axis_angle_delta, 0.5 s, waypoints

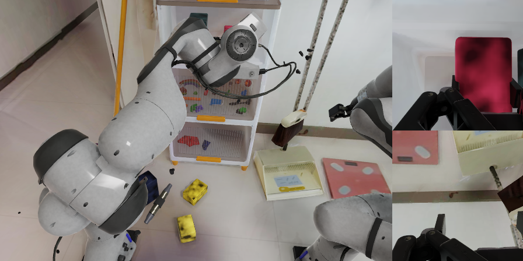R 350 -432 408, 50 1 -87, -1 100 0, 89. L 462 -14 630, 93 1 -37, -1 100 0, 60. Camera -424 30 1002, 74 7 -66, 9 -100 1

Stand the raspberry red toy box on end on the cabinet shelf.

right position: 0.0 0.0 0.0; gripper: 8.9
left position: 1.3 -0.5 -0.5; rotation: -0.08 0.10 -0.99 1.0; gripper: 2.0
